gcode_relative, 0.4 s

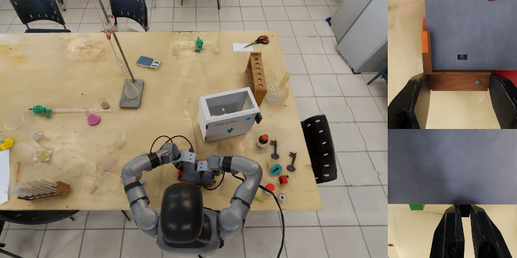R 238 -129 34, -1 -11 -99, 99 -15 1, 10. L 288 44 36, -4 -26 -96, -99 16 0, 53. Camera -12 -25 1024, 44 1 -90, 0 -100 -1

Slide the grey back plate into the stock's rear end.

T1 G91 G1 X2.0 Y6.9 Z1.8 A0.9 B-0.5 C0.4 S0.0
T2 G91 G1 X0.2 Y0.9 Z-1.0 A0.0 B0.0 C0.0 S40.2
